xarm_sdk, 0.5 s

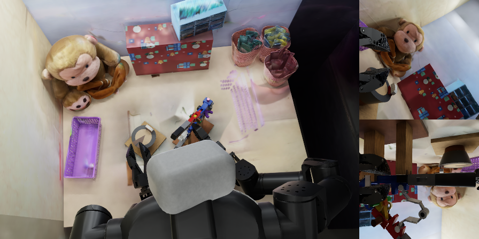R 405 -62 119, 83 55 -1, 0 1 100, 18. L 345 174 130, 97 19 13, 23 -82 -53, 35. Camera 6 15 1266, 35 -2 -93, -10 -99 -2
right.set_servo_cartesian([405.1, -61.9, 119.0, 90.4, 0.7, 123.4])
right.set_gripper_position(166)
left.set_servo_cartesian([345.3, 174.3, 129.9, -76.4, -57.1, -90.5])
left.set_gripper_position(323)

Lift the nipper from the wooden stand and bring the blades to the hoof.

right.set_servo_cartesian([403.6, -62.6, 141.8, 90.6, 0.7, 123.3])
right.set_gripper_position(0)
left.set_servo_cartesian([345.2, 174.3, 129.8, -76.4, -57.1, -90.6])
left.set_gripper_position(333)
